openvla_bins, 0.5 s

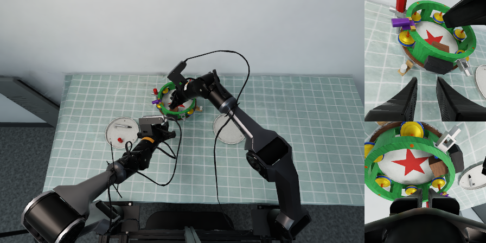R -31 -95 795, -47 8 88, -59 71 -38, 9. L -75 14 786, 28 -46 84, 94 -3 -33, 25. Camera 851, 0 -39 -92

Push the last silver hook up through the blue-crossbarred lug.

132 147 113 184 129 90 87 93 127 135 86 138 74 61
